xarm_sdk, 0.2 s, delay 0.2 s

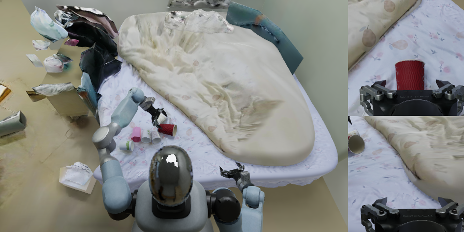R 304 -336 90, 78 20 -59, 26 -97 2, 104. L 592 59 106, -18 -58 -79, -95 31 -1, 104. Camera -177 -12 1299, 57 1 -82, 1 -100 0
right.set_servo_cartesian([304.1, -336.1, 89.8, 177.9, -54.0, 16.9])
right.set_gripper_position(850)
left.set_servo_cartesian([591.9, 59.4, 106.0, -179.3, -37.4, -108.3])
left.set_gripper_position(850)

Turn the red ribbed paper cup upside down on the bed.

left.set_servo_cartesian([584.9, 38.9, 50.6, -179.7, -38.3, -107.7])
